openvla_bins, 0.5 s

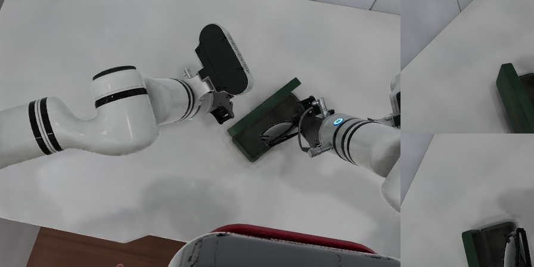R 170 -23 734, -17 -18 97, 35 91 23, 4. L 46 -66 759, 39 -11 91, 44 89 -9, 0. Camera 812, 0 -35 -94

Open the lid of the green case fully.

124 127 142 140 129 104 0 128 128 128 128 128 128 0
